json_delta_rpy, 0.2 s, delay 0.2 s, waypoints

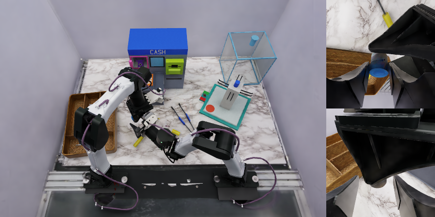R 249 159 146, 69 72 11, 72 -70 0, 55. L 263 157 162, -12 -13 -99, -89 -43 16, 31. Camera -160 21 979, 49 1 -87, 0 -100 -1

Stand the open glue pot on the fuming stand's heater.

{"right": {"position": {"x": -0.5, "y": 1.1, "z": -1.5}, "rotation": {"roll": 0.0, "pitch": 0.5, "yaw": -0.3}, "grip": 0.62}, "left": {"position": {"x": 0.3, "y": 0.3, "z": -0.7}, "grip": 0.00}}
